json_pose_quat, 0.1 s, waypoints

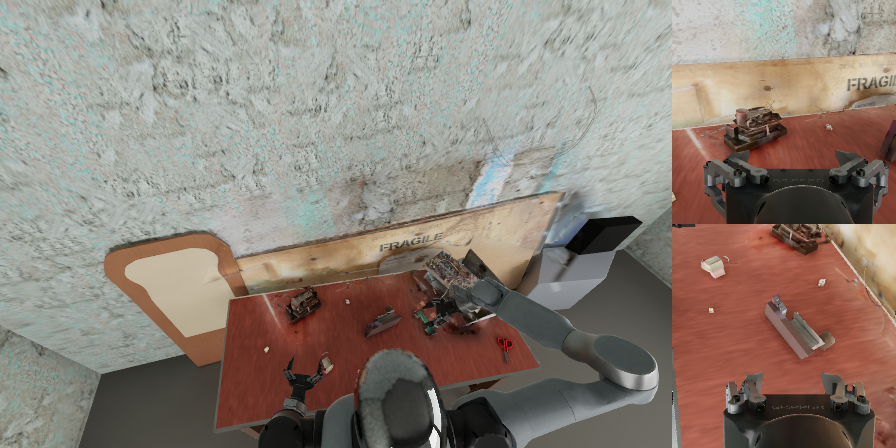R 414 -254 194, 15 54 -83, 97 -23 2, 70. L 295 219 139, 95 -15 -29, -16 -99 0, 102. Camera -94 80 1293, 69 0 -72, -3 -100 -3
{"right": {"position": [0.414, -0.254, 0.194], "rotation": [0.173, -0.748, -0.595, -0.238], "gripper": 0.070}, "left": {"position": [0.295, 0.219, 0.139], "rotation": [0.047, 0.801, -0.062, 0.594], "gripper": 0.102}}

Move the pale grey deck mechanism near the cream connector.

{"right": {"position": [0.430, -0.225, 0.184], "rotation": [0.173, -0.715, -0.644, -0.211]}}
